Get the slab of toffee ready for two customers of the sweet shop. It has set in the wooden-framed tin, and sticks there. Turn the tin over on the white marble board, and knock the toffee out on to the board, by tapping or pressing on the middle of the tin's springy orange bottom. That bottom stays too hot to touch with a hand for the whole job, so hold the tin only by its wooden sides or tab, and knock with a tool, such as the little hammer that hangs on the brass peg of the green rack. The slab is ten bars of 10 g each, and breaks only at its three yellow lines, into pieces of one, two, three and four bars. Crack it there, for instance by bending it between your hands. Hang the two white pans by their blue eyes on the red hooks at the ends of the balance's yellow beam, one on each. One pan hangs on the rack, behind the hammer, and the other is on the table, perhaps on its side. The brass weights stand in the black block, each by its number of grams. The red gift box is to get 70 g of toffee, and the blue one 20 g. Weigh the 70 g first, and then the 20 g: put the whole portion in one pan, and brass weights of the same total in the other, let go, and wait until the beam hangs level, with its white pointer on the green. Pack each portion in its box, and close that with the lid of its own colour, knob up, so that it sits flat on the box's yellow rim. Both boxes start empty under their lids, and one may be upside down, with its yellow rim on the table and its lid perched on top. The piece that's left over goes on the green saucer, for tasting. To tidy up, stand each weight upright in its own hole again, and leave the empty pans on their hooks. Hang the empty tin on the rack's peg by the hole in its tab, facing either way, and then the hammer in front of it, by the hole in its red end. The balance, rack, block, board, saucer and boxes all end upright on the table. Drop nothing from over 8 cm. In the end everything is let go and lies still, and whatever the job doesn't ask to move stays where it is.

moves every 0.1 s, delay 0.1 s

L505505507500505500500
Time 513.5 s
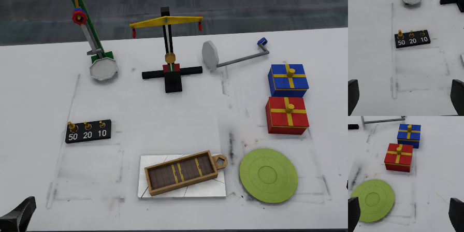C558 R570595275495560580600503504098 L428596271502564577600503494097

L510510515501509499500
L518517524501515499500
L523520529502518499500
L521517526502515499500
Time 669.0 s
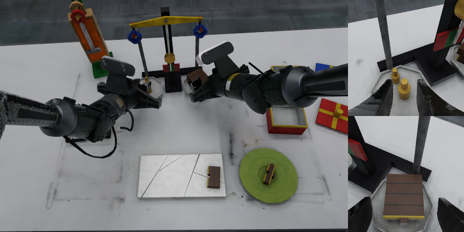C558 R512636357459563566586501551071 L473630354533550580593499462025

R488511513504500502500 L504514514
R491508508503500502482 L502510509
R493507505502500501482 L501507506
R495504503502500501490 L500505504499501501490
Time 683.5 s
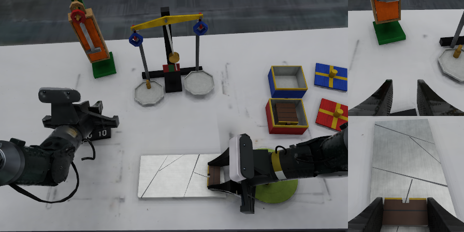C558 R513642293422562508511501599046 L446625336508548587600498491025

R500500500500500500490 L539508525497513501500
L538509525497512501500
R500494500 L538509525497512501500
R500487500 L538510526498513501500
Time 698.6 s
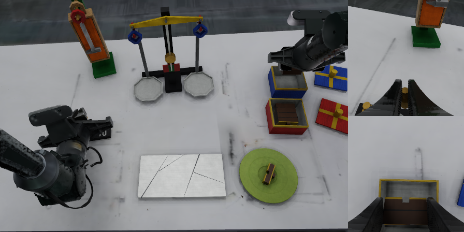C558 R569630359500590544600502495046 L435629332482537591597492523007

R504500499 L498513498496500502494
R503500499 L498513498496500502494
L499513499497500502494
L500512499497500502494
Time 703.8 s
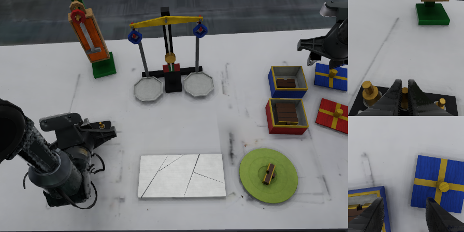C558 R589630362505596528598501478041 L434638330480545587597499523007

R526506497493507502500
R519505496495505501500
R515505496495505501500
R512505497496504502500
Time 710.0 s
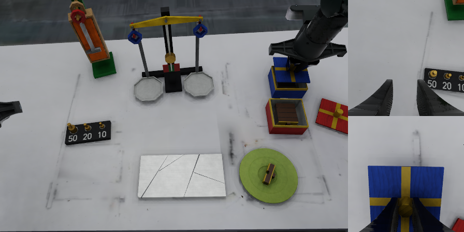C558 R569630358499598519600502492014 L410598312487578561598499521025

R500499498
R501499498
R501499498
R500499498
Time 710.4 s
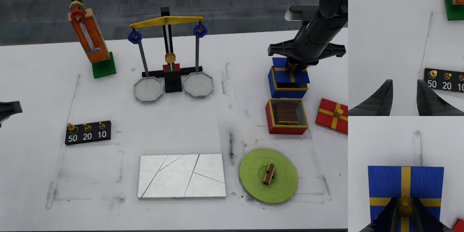C558 R569630358500598519600502493014 L410598312487578561598499521025

R500498498
R500498499
hold
hold
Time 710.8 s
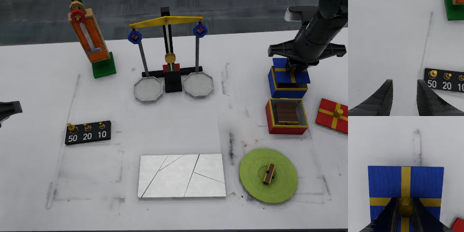C558 R569630358500598519600501494014 L410598312487578561598499521025

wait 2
R500503497
R500505495498500500490
R500504496
R500504498
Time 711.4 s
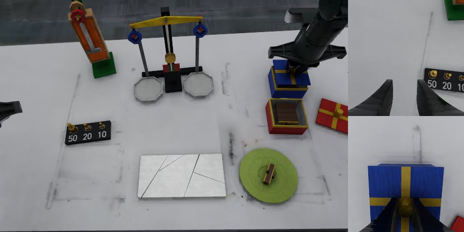C558 R569630357500598518600501493014 L410598312487578561598499521025

R500506498498500500490
R500507498
R500507499498500500490
R500509499
R500511499497500500490
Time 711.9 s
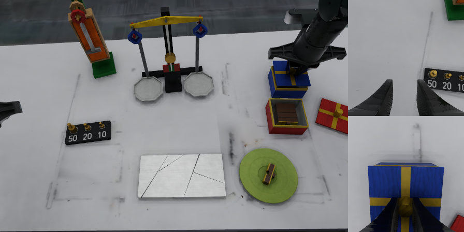C558 R569631356500598518600501493014 L410598312487578561598499521025

R500509499
R500507500
R500505500
R500504500
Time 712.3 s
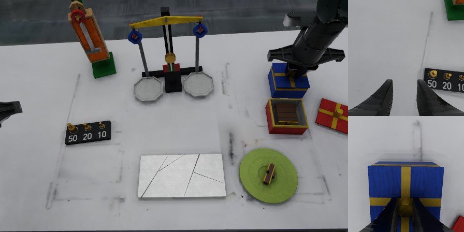C558 R569632356501599516600501493014 L410598312487578561598499521025

R500504500
R500504500
R500503500
hold
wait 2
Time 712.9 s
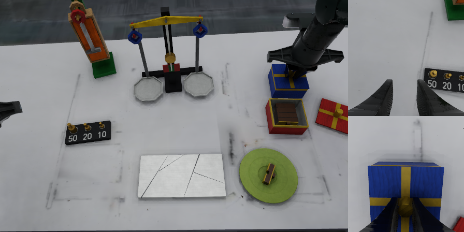C558 R569633356501599516600500493014 L410598312487578561598499521025

hold
R500500500500500500521
R500500500500500500521
R500500500500500500516
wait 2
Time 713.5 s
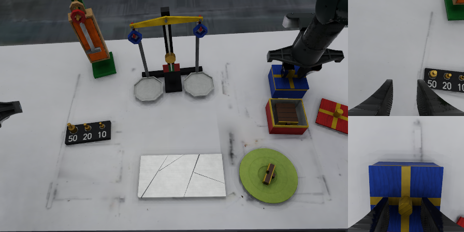C558 R569633356501599515600500493033 L410598312487578561598499521025

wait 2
R500488498
R500477495
R508474487500496500500
R515476479501491501500
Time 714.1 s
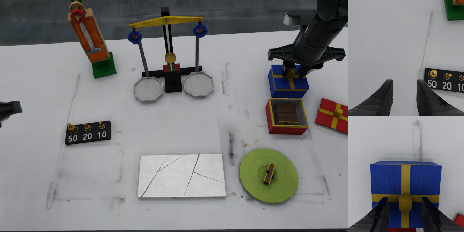C558 R569630355501599515600500494033 L410598312487578561598499521025

R524489473501488501500
R530500470500488501500
R527505474501490501500
R527507476502490500500
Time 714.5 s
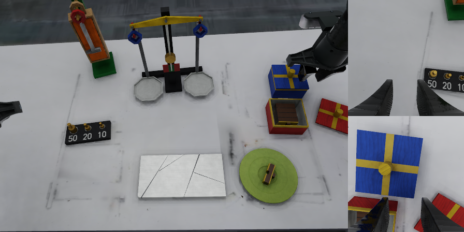C558 R577627346498599513600501505033 L410598312487578561598499521025

R528508477503490500500
R527509478503491500500
R525509481503491500500
R520508484502492500500
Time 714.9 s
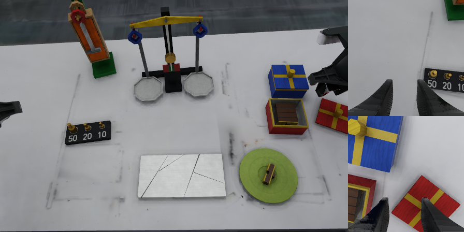C558 R586630337497599513599501516033 L410598312487578561598499521025

R517507487502494500500
R514506489502495500500
R510503493503497500500
R508503495503497500500
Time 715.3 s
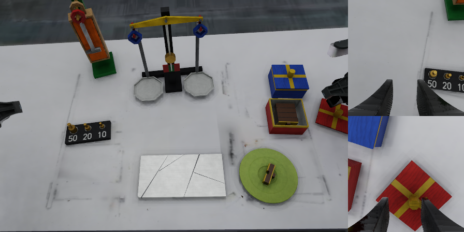C558 R592633333495599513597502523033 L410598312487578561598499521025

R506503496503497500500
R506503496502497500500
R506504496502497500500
R506504496502498500500
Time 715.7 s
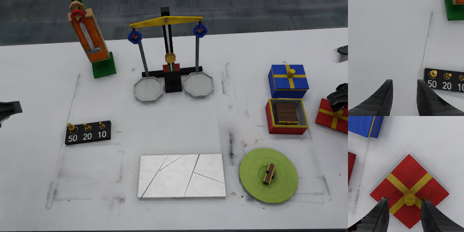C558 R593634331495599513596501527033 L410598312487578561598499521025

R506504496502498500500
R504502497
R502500499
hold
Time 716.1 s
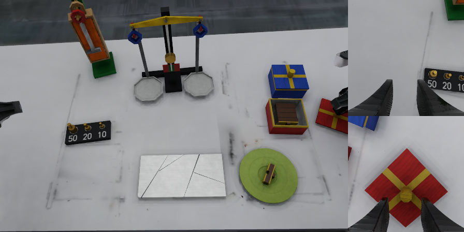C558 R595636329495599513595501530033 L410598312487578561598499521025

hold
hold
R500509503
R499519505
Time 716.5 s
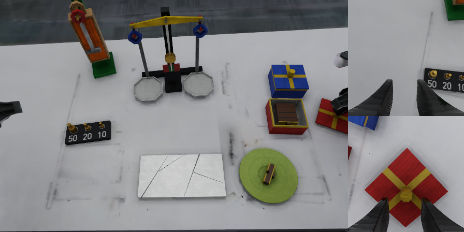C558 R595636329494599514595501530033 L410598312487578561598499521025

R499521505502500500500
R498521504
R498513502
R498508501
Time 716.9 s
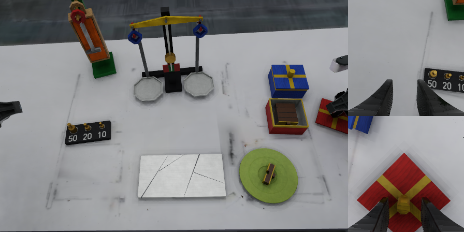C558 R595641331495599516596500529033 L410598312487578561598499521025

R498505500500500501488
R498504500500500501488
R498504499499499500493
R498504499
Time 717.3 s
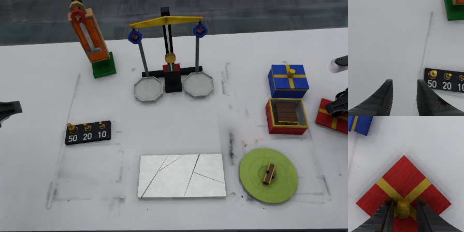C558 R595641331494598517596500529023 L410598312487578561598499521025

R499503499
R499502500
R500501500500500500485
R500500500500500500485
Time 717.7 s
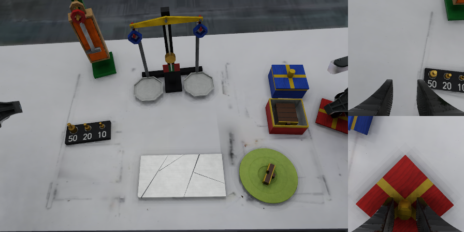C558 R595642331494598516596501529018 L410598312487578561598499521025

R500500500500500500493
R500500500500500500494
R500500500500500500494
R500500500500500500494
R500492500
R500484500
R495475499500496500490
R491467499501493500490
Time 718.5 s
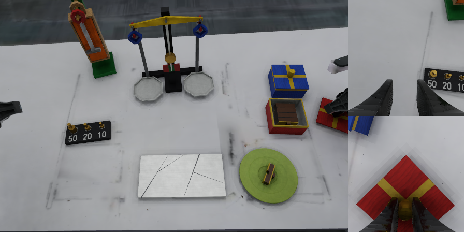C558 R595641331494598516596501530014 L410598312487578561598499521025

R479461499502488500490
R469458499502484499490
R460466499502483499490
R457476499502484499490
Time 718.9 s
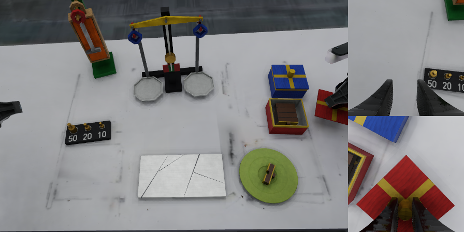C558 R587631331492598517591501540014 L410598312487578561598499521025

R459484499502486500490
R463491499502489500490
R468496499501490500490
R473499498501492500490
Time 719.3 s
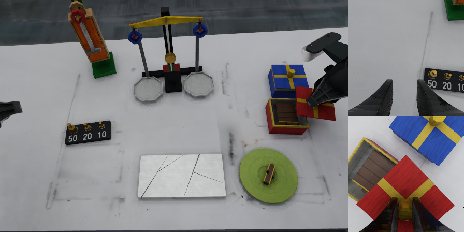C558 R574627331489598517584500555014 L410598312487578561598499521025

R479499499501494500490
R485499500502496500490
R488500501502497499490
R490501501502497499490
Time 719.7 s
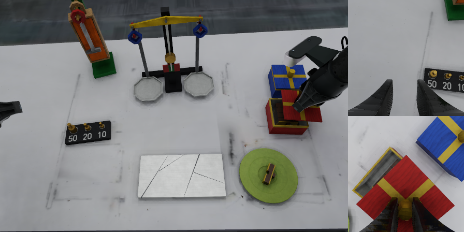C558 R567628330488598516579500561014 L410598312487578561598499521025

R492501502502497499490
R493501502501497500490
R493502501501497500490
R493503501501497499490
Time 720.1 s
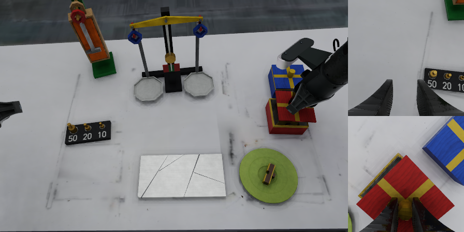C558 R564628330488598517578499563014 L410598312487578561598499521025

R494503501501497499490
R496502501
hold
hold
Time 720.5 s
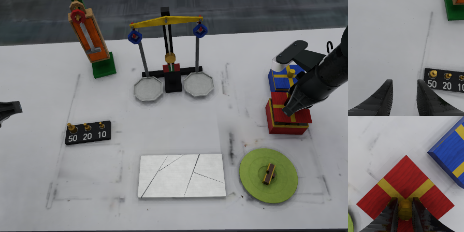C558 R562629330488598517576499565014 L410598312487578561598499521025

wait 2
R501502500499500500490
R500504500
R500505499498500500490
R500506499
R500505499498500500490
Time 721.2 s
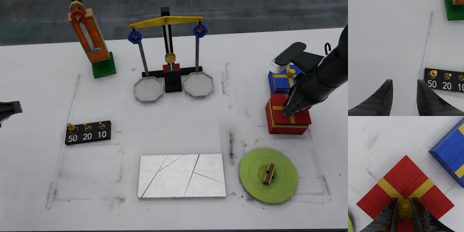C558 R562631330488598515576499565014 L410598312487578561598499521025

R500505499
R500505499498500500490
R500505500
R500503500
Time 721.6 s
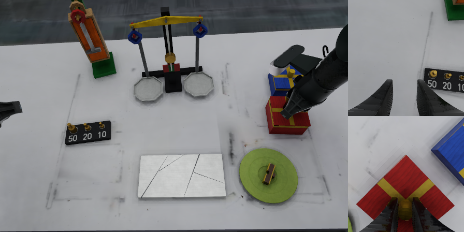C558 R562633330488598514576500565014 L410598312487578561598499521025

hold
hold
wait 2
R500500500499500500521
R500500501500500500521
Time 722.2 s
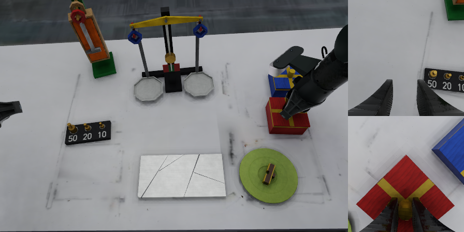C558 R562633330488598513576501565016 L410598312487578561598499521025

R500500501500500500516
hold
hold
hold
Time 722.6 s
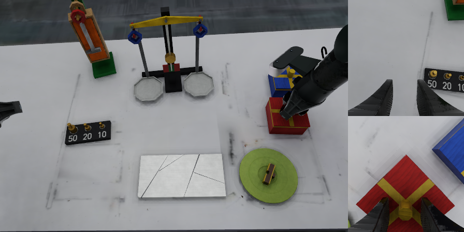C558 R562633330488598513576501565033 L410598312487578561598499521025

hold
R502488498
R504476496
R509471494504507501500
R512471491507514502500
R517475489509519503500
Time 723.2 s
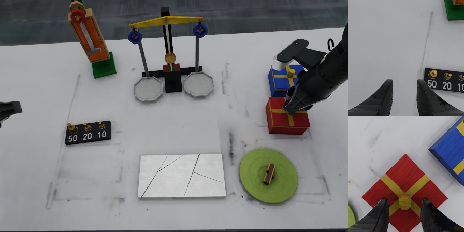C558 R563627329488598515577500564033 L410598312487578561598499521025

R519479490510521503500
R521480490510521503500
R521479491511521503500
R522479490511521503500
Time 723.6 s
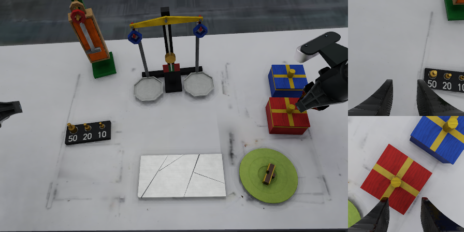C558 R568620326490596527589497545033 L410598312487578561598499521025

R523479490512522503500
R524480489512522503500
R524480489512521503500
R524480489512521503500
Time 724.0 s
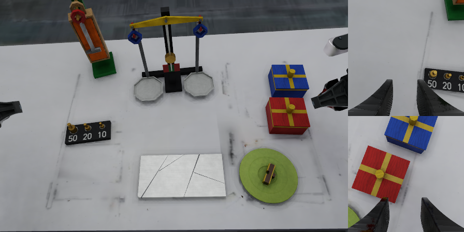C558 R575613322495591541597495523033 L410598312487578561598499521025

R524480489512521503500
R525480488512521503500
R525481488512521503500
R524482488512520503500
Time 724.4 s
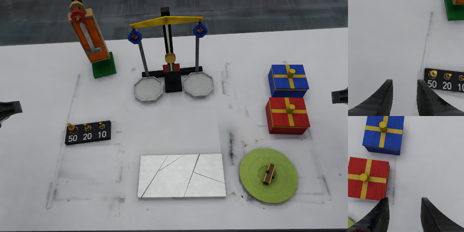C558 R583607319503586552600497500033 L410598312487578561598499521025

R523482489511519503500
R516488493508513502500
R509494496505507501500
R504498498503503500500
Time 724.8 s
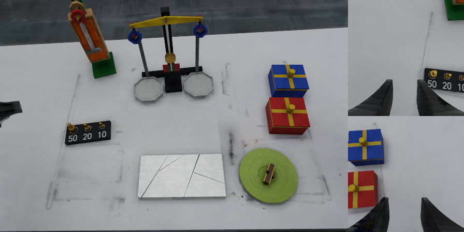C558 R588602316510580558598500482033 L410598312487578561598499521025

R502499499
R502498500
R502498500
R501499500
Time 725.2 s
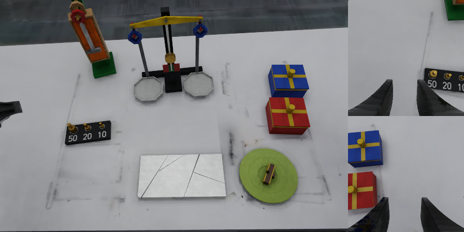C558 R589602316511580559598501481033 L410598312487578561598499521025

hold
hold
hold
hold
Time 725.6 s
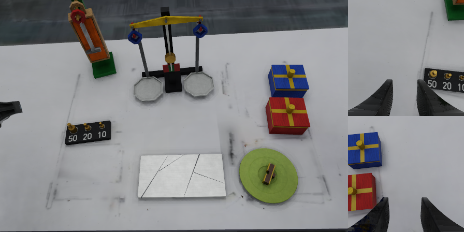C558 R589602316512579560598501480033 L410598312487578561598499521025

hold
hold
hold
hold
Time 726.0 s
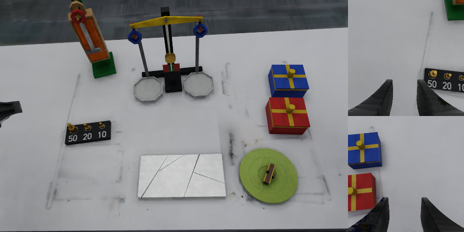C558 R589602316512579560598501480033 L410598312487578561598499521025

hold
hold
hold
hold
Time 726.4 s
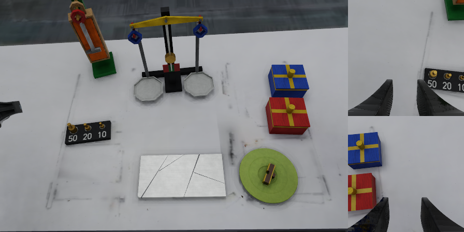C558 R589602316512579560598501480033 L410598312487578561598499521025

hold
hold
hold
hold
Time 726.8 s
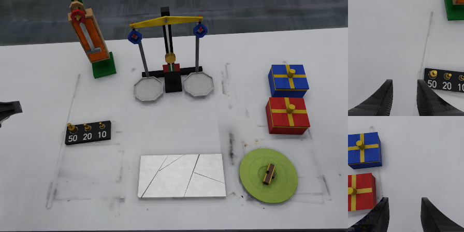C558 R589602316512579560598501480033 L410598312487578561598499521025

done
